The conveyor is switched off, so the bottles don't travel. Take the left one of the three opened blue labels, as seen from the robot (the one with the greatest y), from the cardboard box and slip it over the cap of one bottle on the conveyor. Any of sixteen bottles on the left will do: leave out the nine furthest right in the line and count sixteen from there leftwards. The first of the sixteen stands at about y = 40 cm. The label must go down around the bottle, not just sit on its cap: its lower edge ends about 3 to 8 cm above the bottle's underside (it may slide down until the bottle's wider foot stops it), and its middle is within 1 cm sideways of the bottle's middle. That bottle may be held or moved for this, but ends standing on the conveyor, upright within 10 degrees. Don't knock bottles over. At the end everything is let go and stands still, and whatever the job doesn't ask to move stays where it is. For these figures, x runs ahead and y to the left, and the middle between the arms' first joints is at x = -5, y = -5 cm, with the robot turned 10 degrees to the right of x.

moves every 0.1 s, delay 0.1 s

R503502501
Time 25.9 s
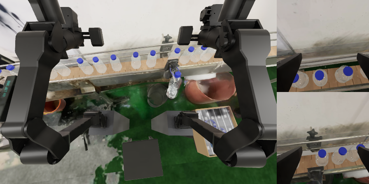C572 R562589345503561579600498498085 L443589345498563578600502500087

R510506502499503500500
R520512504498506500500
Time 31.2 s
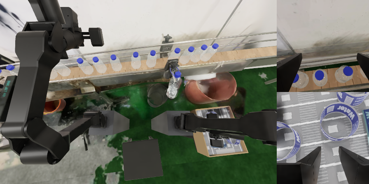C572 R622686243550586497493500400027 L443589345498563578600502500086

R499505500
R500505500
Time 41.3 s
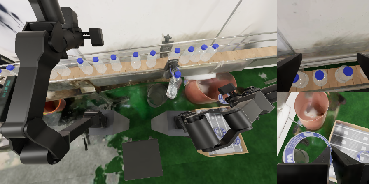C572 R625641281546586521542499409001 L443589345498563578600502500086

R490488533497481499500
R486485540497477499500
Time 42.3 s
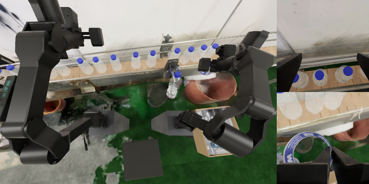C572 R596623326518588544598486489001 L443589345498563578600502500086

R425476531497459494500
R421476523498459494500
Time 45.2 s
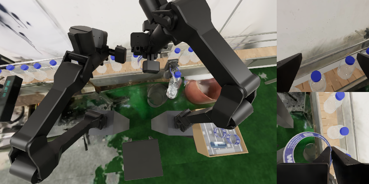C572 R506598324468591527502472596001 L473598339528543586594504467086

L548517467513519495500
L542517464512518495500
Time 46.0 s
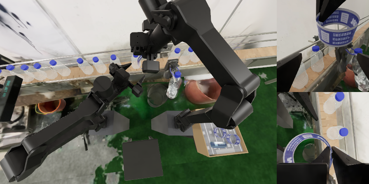C572 R505598324467591527501472596002 L500610312568513572572506431086

L502501495
hold
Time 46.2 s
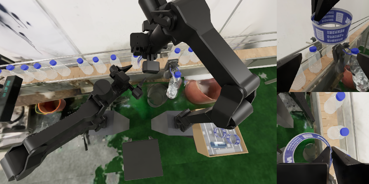C572 R506598324467591527501472596002 L500610311570511571570507429086

hold
hold
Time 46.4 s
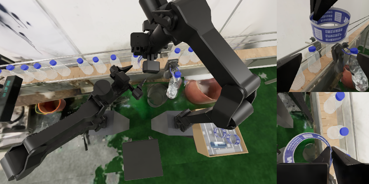C572 R506598324467591527501472596002 L501610310570511570570507429086

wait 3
L503496503
L506492505
L511487508
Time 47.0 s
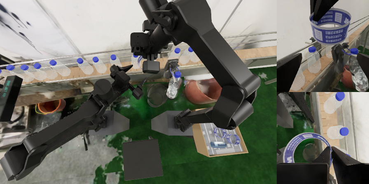C572 R506598324467591527501472596001 L501609311570511570570507429086

L514484511
L513484511
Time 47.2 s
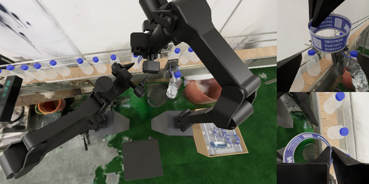C572 R506598324467591527501472596001 L504607313570511570570507429086

L510488509
L509490507500500500495
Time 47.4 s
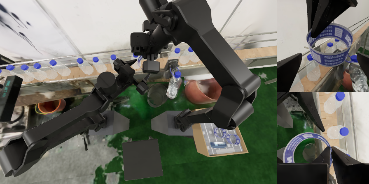C572 R506598324467591527501472596001 L506604315571511570570507429086

L509491507500500500495
L507492505
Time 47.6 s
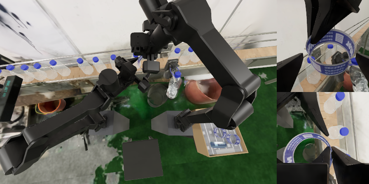C572 R506598324467591527501472596001 L508602316570511570570507429081

L505495504
L502497502
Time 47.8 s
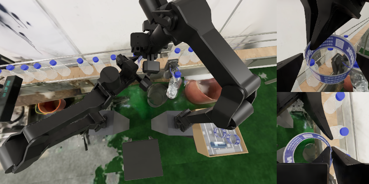C572 R506598324467591527501472596001 L509600317570511570570507429082

hold
L501500500500500500495
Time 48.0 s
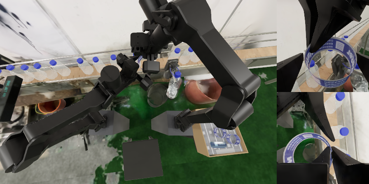C572 R506598324467591527501472596001 L510600318570511570570507429081

L501500500500500500495
L500500500500500500495
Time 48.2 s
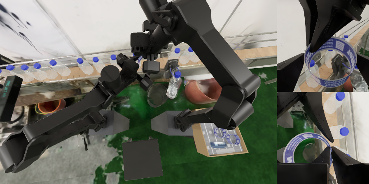C572 R506598324467591527501472596001 L510600318570511570570507429076

L500500500500500500495
L500500500500500500495
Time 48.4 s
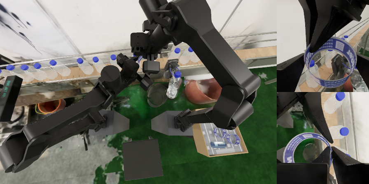C572 R506598324467591527501472596001 L510600318570511570570507429071

L500500500500500500495
L500501500500500500495
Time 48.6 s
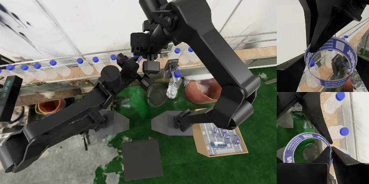C572 R506598324467591527501472596001 L510600318570511570570507429067

L500500499500500500495
L500500500500500500495
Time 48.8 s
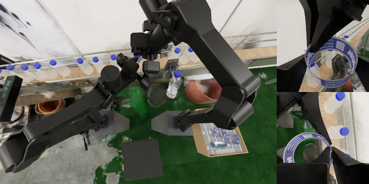C572 R506598324467591527501472596001 L510600318570511570570507429065

L500500500500500500495
L500500500500499500495
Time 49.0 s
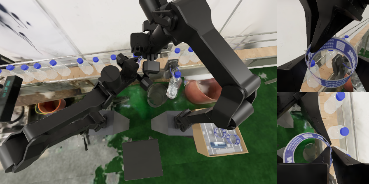C572 R506598324467591527501472596001 L509600318570511571570507429063

L500500500500500500495
L500500500500500500495
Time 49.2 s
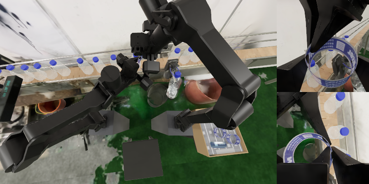C572 R506598324467591527501472596001 L509600318570511571571507429062

L500500500500500500508
hold
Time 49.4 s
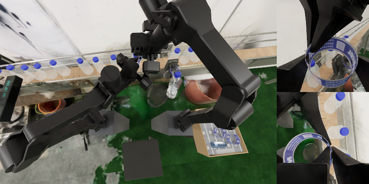C572 R506598324468591527501472596001 L509600318570511571570507429062

hold
hold
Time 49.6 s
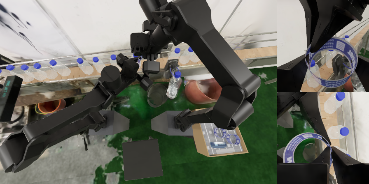C572 R506598324468591527501472596001 L509600318570511571571507429062

R500500500500501500514
R500501500500500499513
R500500501500500500508
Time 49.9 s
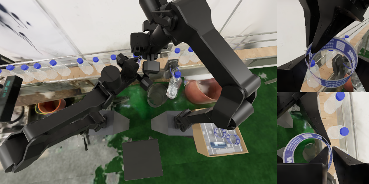C572 R506598324468591527501472596012 L509600318570511571570507429062

hold
hold
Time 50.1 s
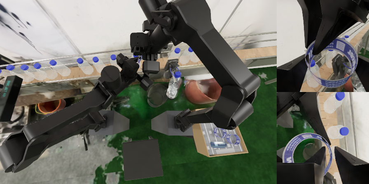C572 R506598324468591527501472596014 L509600318570511571570507429062

hold
hold
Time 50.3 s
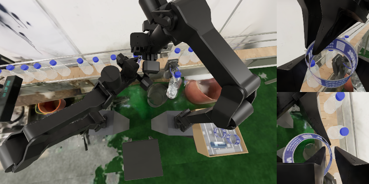C572 R506598324467591527501472596014 L509600318570511571570507429062

R502495498
R504489496
R510480499501502501500
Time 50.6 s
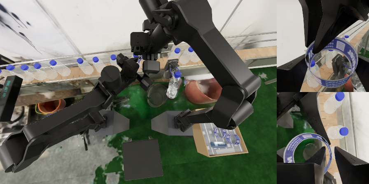C572 R506596324468591527501472596014 L509600318570511571570507429062

R515472503503504502500
R520469514506508504515
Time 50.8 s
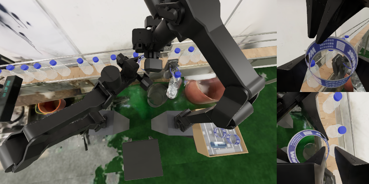C572 R508592324467590528503471596014 L510600318570510571571507429062

R523469523508511505515
R519477521507510504512
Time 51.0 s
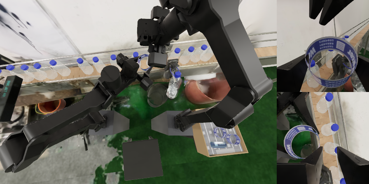C572 R512586327466588535510467594027 L510600318570511571570507429062

R513483515505507503500
R505493507502503501500
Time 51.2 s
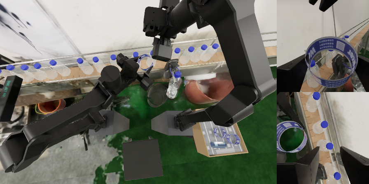C572 R516581331467585541516463591032 L510600318570511571570507429062

R502498502
hold
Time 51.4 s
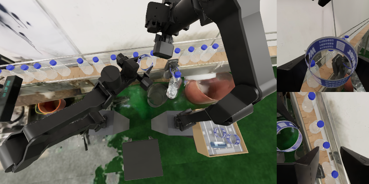C572 R517580332467584543518461590032 L510600318570511571570507429062

hold
hold
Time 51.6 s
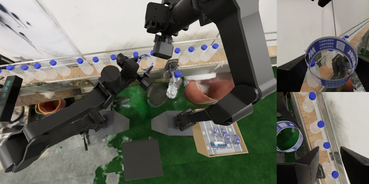C572 R517580332467584542518462591032 L510600318570511571570507429062

hold
L498500502
L494501508499497500500
L486503517498493501500
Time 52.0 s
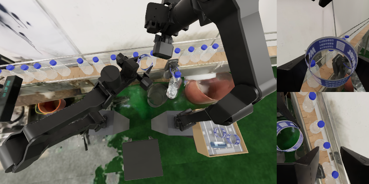C572 R517580332467584542518462591032 L509600318569511571571507430062

L479504526498490502500
L470505533498487502500
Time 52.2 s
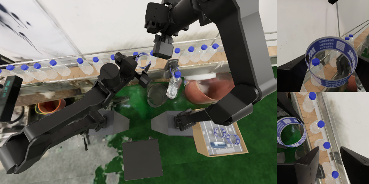C572 R517580332467584542518462591032 L506601322565513575574507434062

L462506537497485502500
L452506540496483502500
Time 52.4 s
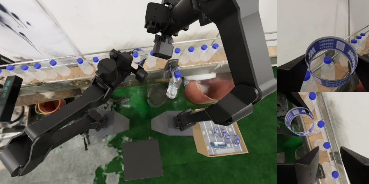C572 R517580332467584542518462591032 L499602329557515581581507441062

L444507540495481503500
L436509539495479503500
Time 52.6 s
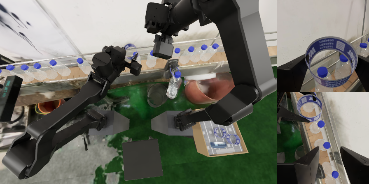C572 R517580332467584542518462591032 L489603338546518587587506452062

L427510536494477502500
L420511531494477501500
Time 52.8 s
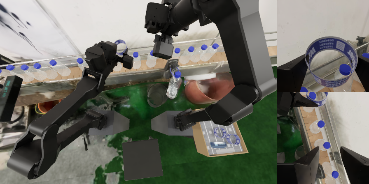C572 R517580332467584542518462591032 L475606345532523592594506466062

L415510524494476500500
L412511516493476499500
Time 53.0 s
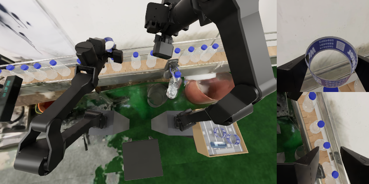C572 R517580332467584542518462591032 L459608351517527595598506481062

L410511508493476499500
L410512499494476498500
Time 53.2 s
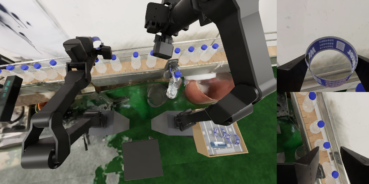C572 R517580332467584542518462591032 L441610354500532595600505498062

L413511491495477498500
L417510484495478498500
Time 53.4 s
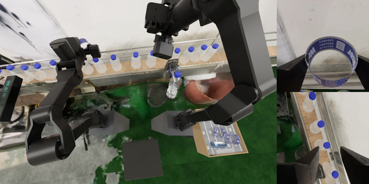C572 R517580332467584542518462591032 L423613353485536592599503515062

L423510478495480497500
L432509475496482497500
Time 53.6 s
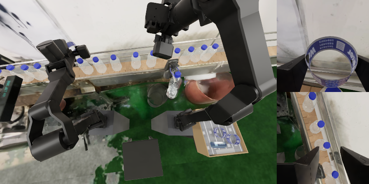C572 R517580332467584542518462591032 L406615350472539587595502530062

L441509474497484497500
L452507475497486497500
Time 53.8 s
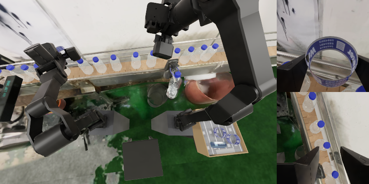C572 R517580332467584542518462591032 L393617344462542582591501542062

L461506477498488497500
L473504482499492498500
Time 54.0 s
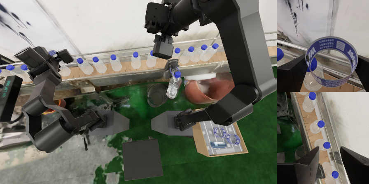C572 R517580332467584542518462591032 L384618339455545577587500550062

L484502489500495499500
L494500496
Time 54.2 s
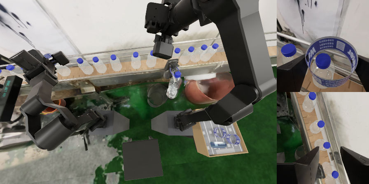C572 R517580332467584542518462591032 L379619336452546575584500554062

hold
hold
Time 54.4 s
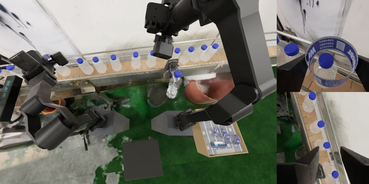C572 R517580332467584542518462591032 L378619336451546574583500555062

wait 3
L496502504
L493506507
L492508509
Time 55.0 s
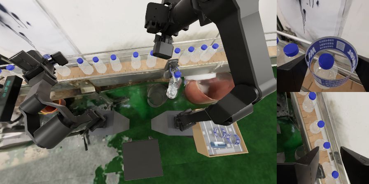C572 R517580332467584542518462591032 L377620336451546574583500555062

L492508509
L492508509
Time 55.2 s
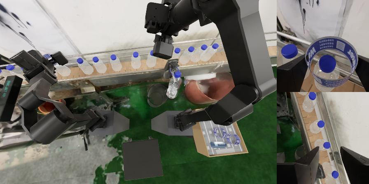C572 R517580332467584542518462591032 L376622338451546574584500555062

L495505506
L498508503
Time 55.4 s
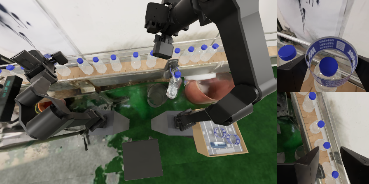C572 R517580332467584542518462591032 L374623340451546574584500555062

L498512501
L499515501
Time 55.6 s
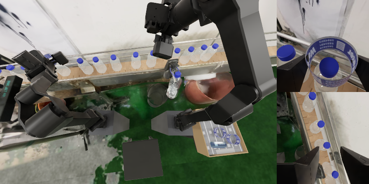C572 R517580332467584542518462591032 L374625340451546574584500555062

L499510501
L500510501
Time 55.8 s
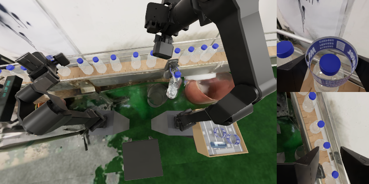C572 R517580332467584542518462591032 L374628340451546574584500555062

L500513500
L500516500
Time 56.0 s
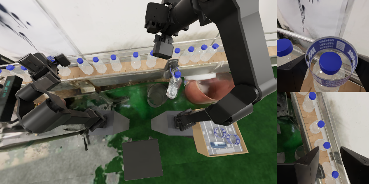C572 R517580332467584542518462591032 L374630340451546574584500555062

L499511500
L499510500
